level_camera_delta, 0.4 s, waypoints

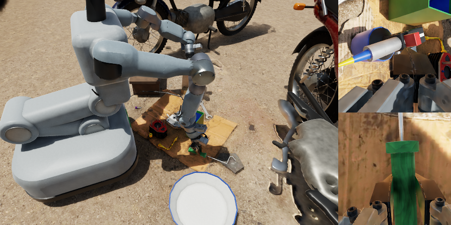R 191 1067 708, 31 93 -17, -51 1 -86, 22. L 161 851 1177, 8 70 -71, -45 -61 -65, 0. Camera 1109, 0 71 71, 100 0 0

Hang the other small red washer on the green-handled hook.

R501506500500500500479
